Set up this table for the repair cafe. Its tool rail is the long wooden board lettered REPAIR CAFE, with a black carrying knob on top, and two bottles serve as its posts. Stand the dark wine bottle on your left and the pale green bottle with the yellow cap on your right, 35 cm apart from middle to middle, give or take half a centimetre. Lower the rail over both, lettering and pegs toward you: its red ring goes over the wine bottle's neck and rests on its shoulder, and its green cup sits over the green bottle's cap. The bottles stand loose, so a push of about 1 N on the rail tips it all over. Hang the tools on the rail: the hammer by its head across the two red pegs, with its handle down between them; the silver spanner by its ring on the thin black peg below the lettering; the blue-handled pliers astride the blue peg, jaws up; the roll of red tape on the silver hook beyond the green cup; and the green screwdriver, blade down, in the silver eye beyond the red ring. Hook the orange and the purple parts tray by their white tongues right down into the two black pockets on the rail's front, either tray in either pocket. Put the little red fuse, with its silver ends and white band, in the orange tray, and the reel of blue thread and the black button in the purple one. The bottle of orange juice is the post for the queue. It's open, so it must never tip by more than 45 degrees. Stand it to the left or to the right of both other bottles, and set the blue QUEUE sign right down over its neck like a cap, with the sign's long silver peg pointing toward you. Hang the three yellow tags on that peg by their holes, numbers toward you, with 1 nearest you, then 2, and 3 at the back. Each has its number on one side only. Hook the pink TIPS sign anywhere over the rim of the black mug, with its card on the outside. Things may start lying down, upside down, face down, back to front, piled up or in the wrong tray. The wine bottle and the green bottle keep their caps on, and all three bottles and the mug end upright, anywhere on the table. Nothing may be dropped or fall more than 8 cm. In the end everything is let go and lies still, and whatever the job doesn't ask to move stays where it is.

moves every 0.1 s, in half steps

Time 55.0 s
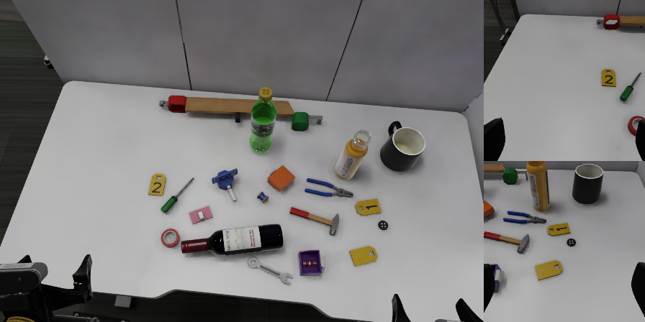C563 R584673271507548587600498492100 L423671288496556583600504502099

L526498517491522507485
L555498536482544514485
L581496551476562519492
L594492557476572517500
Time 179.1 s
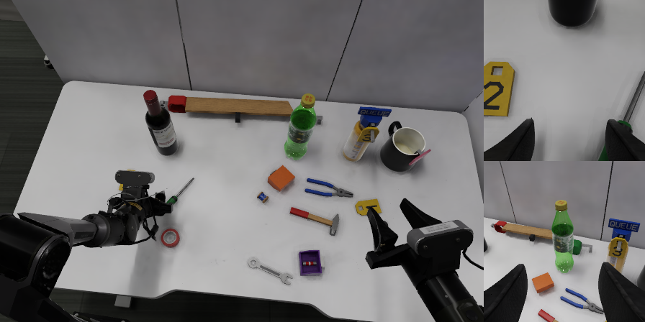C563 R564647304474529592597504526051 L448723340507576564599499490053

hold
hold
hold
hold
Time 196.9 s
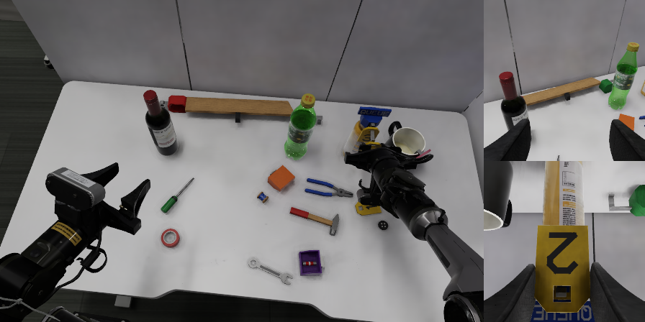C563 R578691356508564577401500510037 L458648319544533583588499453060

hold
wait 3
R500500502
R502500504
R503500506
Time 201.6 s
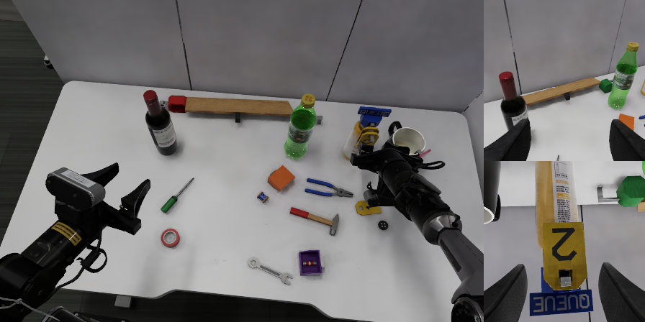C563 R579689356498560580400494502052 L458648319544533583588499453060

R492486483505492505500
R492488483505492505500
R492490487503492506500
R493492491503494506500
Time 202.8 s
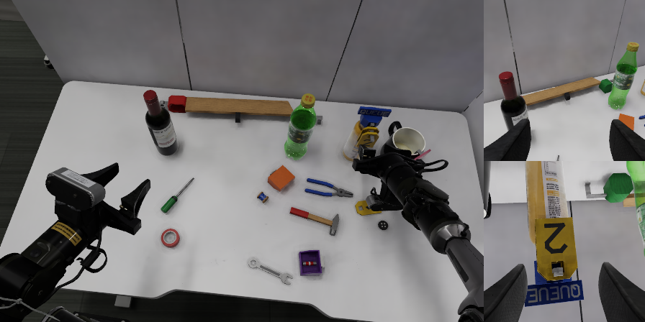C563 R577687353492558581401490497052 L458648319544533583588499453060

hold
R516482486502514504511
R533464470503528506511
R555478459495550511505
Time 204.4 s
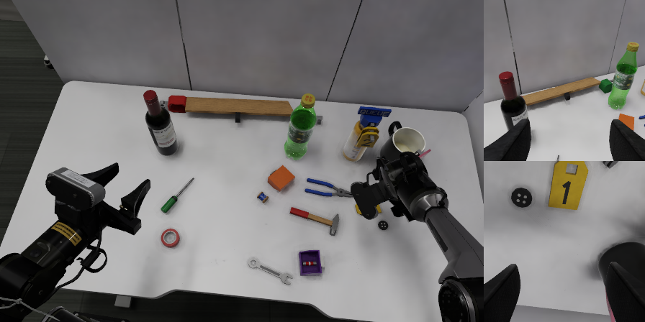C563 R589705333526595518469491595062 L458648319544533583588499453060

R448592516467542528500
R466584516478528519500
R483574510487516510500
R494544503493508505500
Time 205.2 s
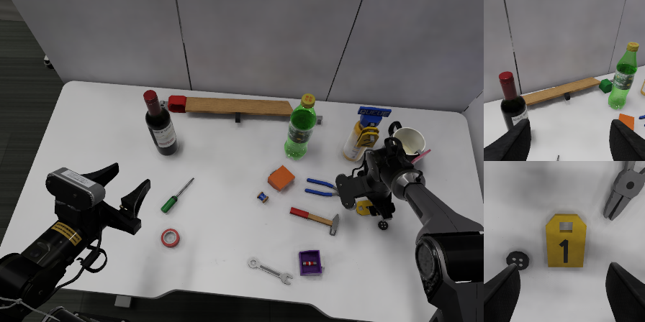C563 R584719335517598502485500599062 L458648319544533583588499453060

R498504504
R498504502
hold
hold
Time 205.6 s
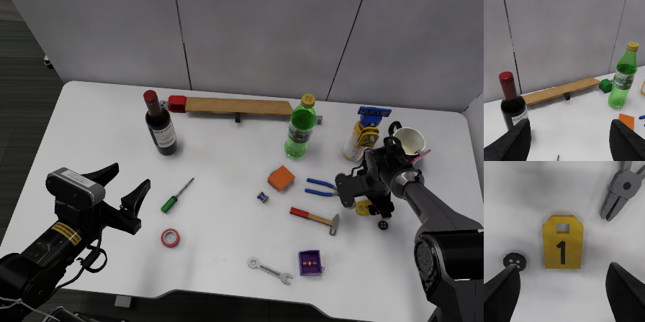C563 R584720335517598502485500599062 L458648319544533583588499453060

hold
hold
R504522500
R508544501
R510556501
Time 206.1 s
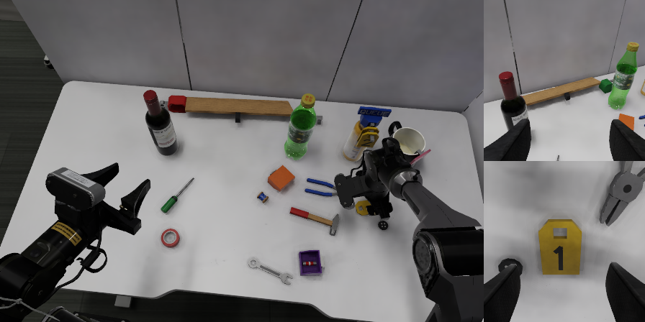C563 R584724336517599502486500599062 L458648319544533583588499453060

R512558497
R511546495
R509534495
R510528497
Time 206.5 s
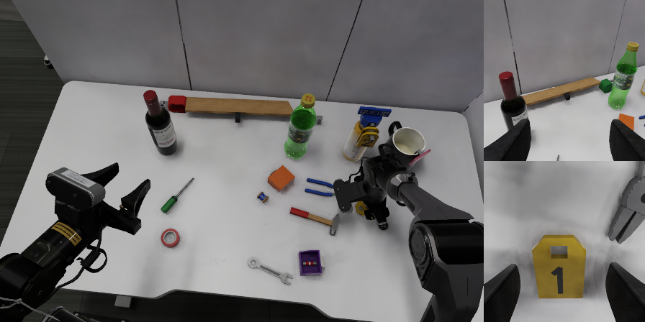C563 R584731336516599502486500599062 L458648319544533583588499453060

R509526495
R509518495
R507512493
R507510493
R507510493
R507510493
R507510493
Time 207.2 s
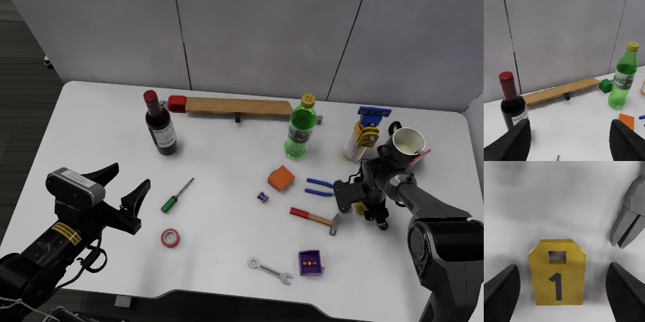C563 R585732336516599502487500599062 L458648319544533583588499453060

R507508493498496496464
R505508493498496498464
R506506497500498498479
R502506500500498498490
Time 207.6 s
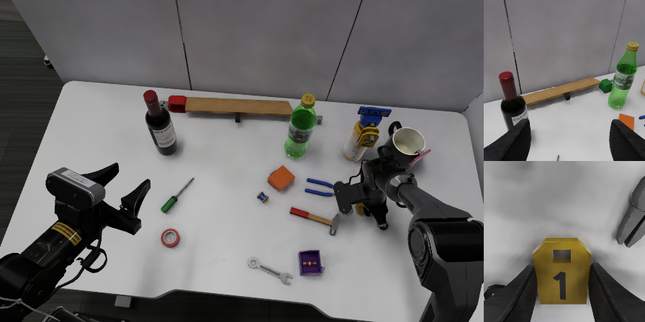C563 R585732335517599502486501599037 L458648319544533583588499453060

R502506500500498498491
R502506498500498500491
R502486498
R500464498
R500442496
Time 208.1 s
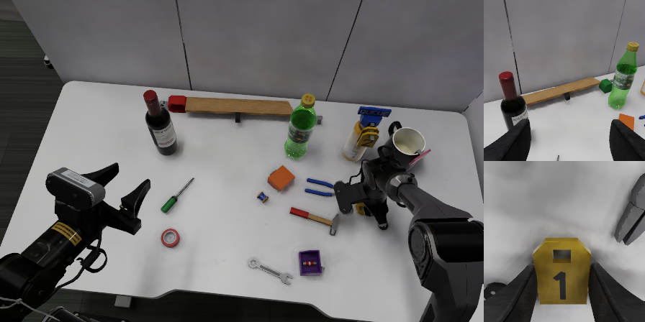C563 R585731335517598502486500599037 L458648319544533583588499453060

R498422498
R496436498
R496458498
R496476498
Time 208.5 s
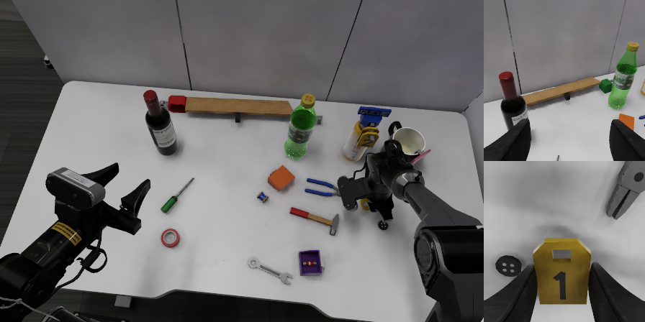C563 R586724335518598502485500599037 L458648319544533583588499453060

R494480499
R494480499
R494482499
R496484500
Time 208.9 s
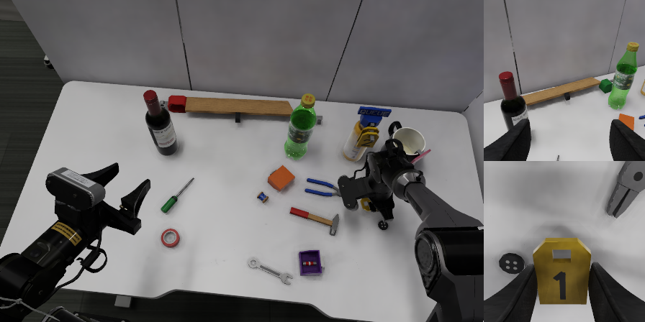C563 R586723335518598502486501599037 L458648319544533583588499453060

R498490502
R498494500
hold
hold
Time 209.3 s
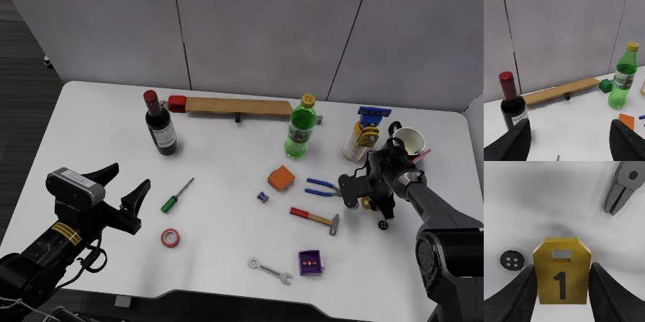C563 R586722335517598502486500599037 L458648319544533583588499453060

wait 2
R488484503515506510490
R479468509533514520490
R466472516550526528490
R461484527561534535490
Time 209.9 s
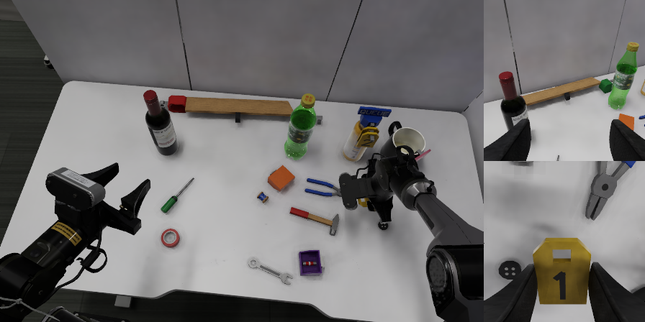C563 R581717336508598518494483598037 L458648319544533583588499453060

R461492529561542537490
R465490530561544539490
R471482530557548541490
R477476527557550541490
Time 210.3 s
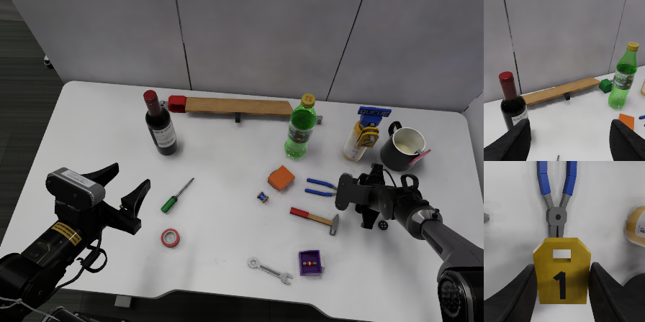C563 R576716338497590544519457588037 L458648319544533583588499453060

R485468526554550544490
R491462523554552546490
R496458521552550548490
R500454516550550548490
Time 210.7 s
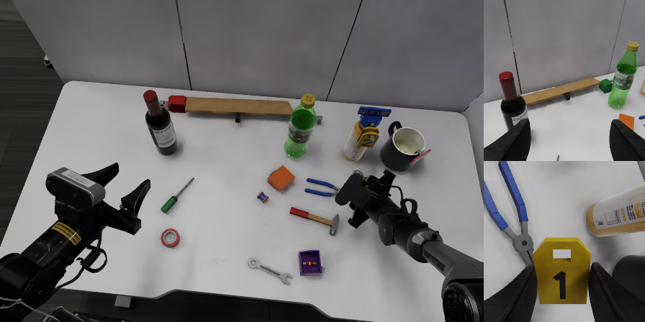C563 R575711342495571570557444560037 L458648319544533583588499453060

R504450514550548550490
R508446513549548553490
R512444513549546555490
R513442510549544556490
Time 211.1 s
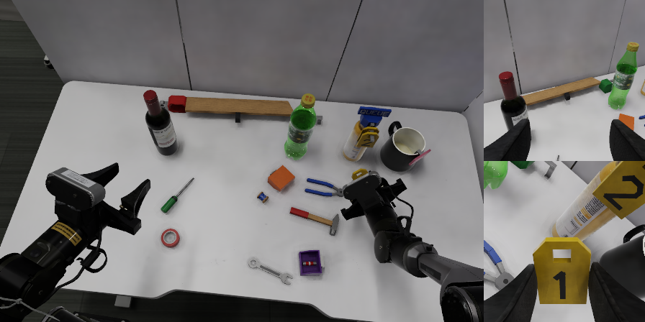C563 R576704344500550587584453527037 L458648319544533583588499453060

R514442512549540558490
R512446515548538561490
R510452529544532563490
R505454542544528563490
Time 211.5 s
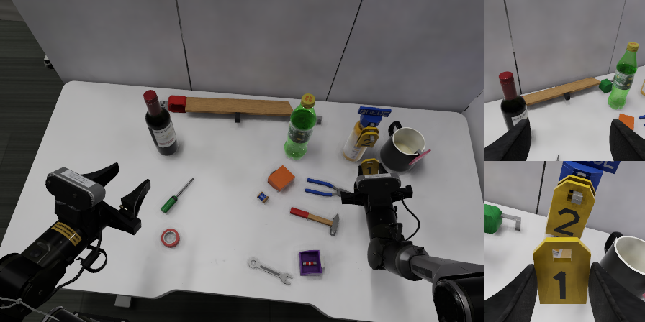C563 R578696347508529596598481498037 L458648319544533583588499453060

R504466552534520548490
R503472560526512535490
R503484542514506518490
R503492522509502507490
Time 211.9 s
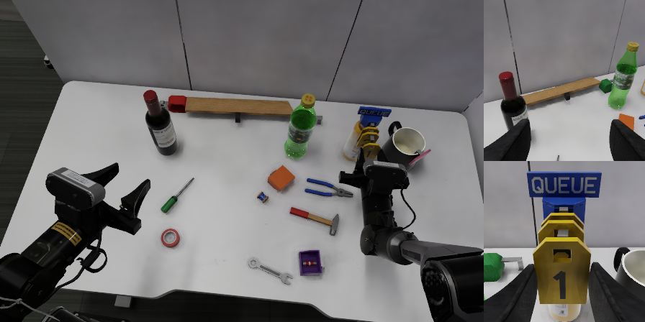C563 R578692355510519598599500489037 L458648319544533583588499453060

R501496508
R500498504
R500496504
R500496504
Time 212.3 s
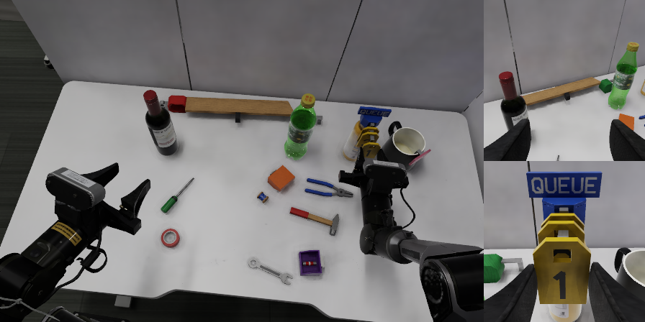C563 R578692355511519598599501489037 L458648319544533583588499453060

R500496504
R500496502
hold
hold
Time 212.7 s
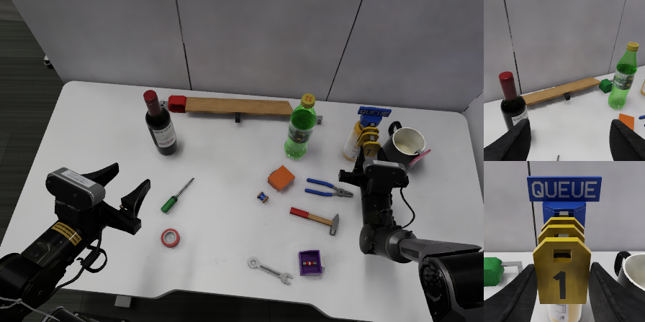C563 R578692356511517598599500489037 L458648319544533583588499453060

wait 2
R500502502
R500502504498502502490
R501500506
R501500506
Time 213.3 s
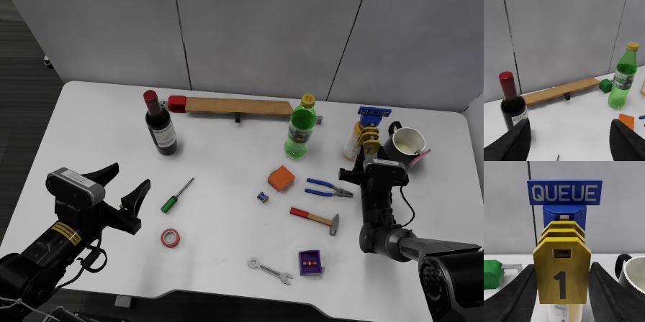C563 R578691357511516598599501489037 L458648319544533583588499453060

R500504504
R502508504
R503510506
R503510506
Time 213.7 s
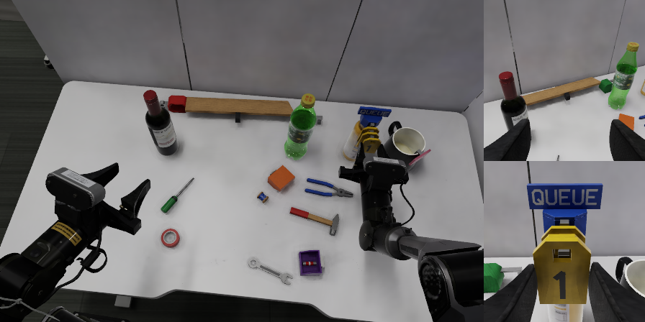C563 R578691358511515598599501489037 L458648319544533583588499453060

R503508506
R502508504
R503508510
R504510514
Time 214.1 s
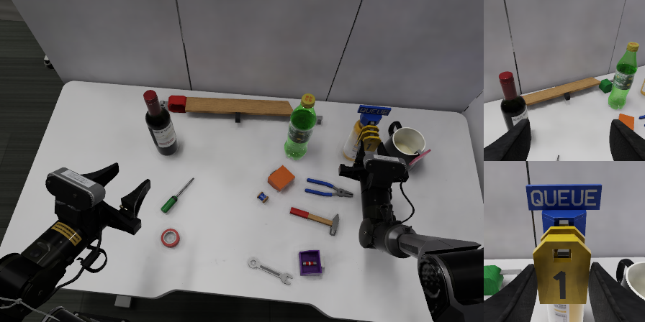C563 R578691359511515598599501489037 L458648319544533583588499453060

R503510512
R501510506
R500510502
R500506500
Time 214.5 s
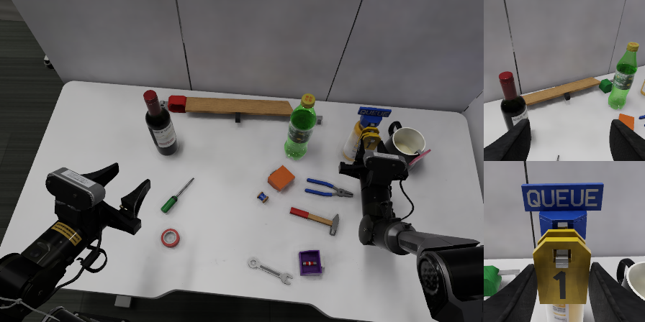C563 R579691360511516598599501488037 L458648319544533583588499453060

R500506500
R500504500
hold
hold
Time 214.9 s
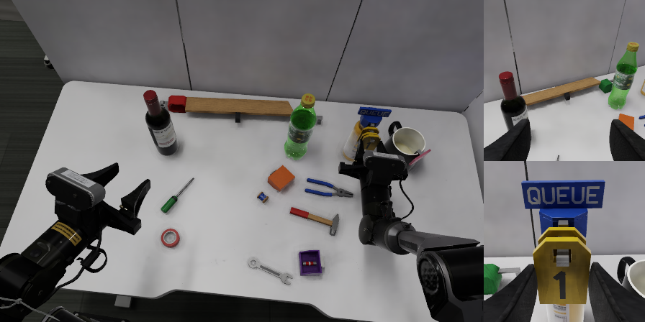C563 R579692360511517598599501489037 L458648319544533583588499453060

hold
hold
hold
hold
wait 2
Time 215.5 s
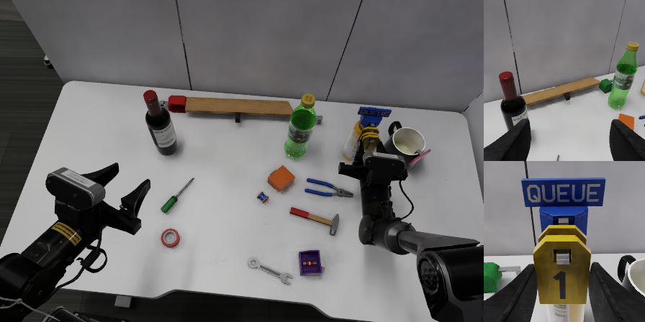C563 R578692360511518598599501489037 L458648319544533583588499453060

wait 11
R500500500502498498490
R500498500
R500500504
R497502506
R497502504
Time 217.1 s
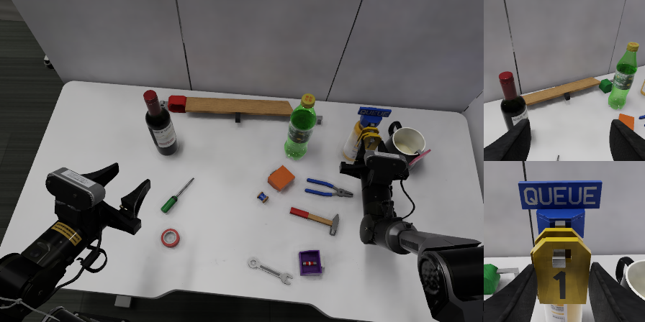C563 R579692360511517598599501488037 L458648319544533583588499453060

R497502504
R496506502
R498508502
R498508502
R498504502
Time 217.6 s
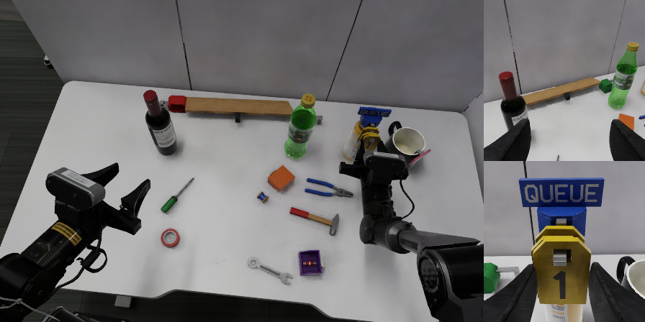C563 R579692361511518598599501489037 L458648319544533583588499453060

R498502502502500500516
R498500502502500500516
R498500500500500500510
hold
